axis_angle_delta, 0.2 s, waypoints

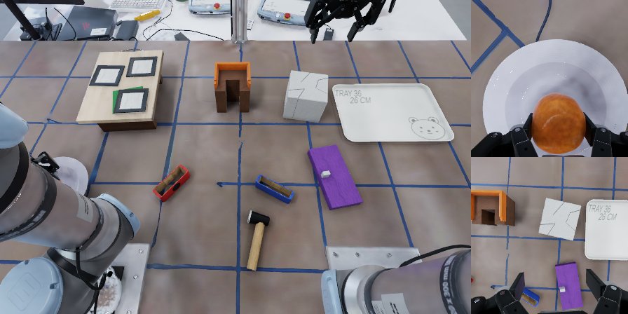R 528 -211 358, 11 2 -99, 8 -100 -1, 82. L 280 572 60, 0 0 -100, 71 -71 0, 60. Camera 4 -2 725, 49 2 -87, 2 -100 -1

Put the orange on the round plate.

left position: -0.1 0.0 -1.0; gripper: 2.0
